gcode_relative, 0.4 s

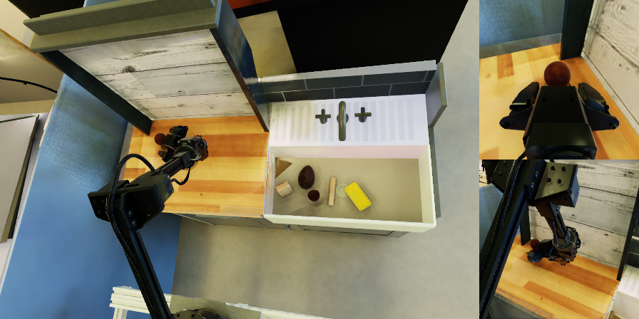R 395 197 120, 26 83 -49, 96 -29 1, 56. Camera 161 -243 792, 27 33 -91, 14 -94 -30

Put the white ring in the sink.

G91 G1 X0.8 Y5.4 Z-3.0 A0.1 B0.0 C0.1 S51.8
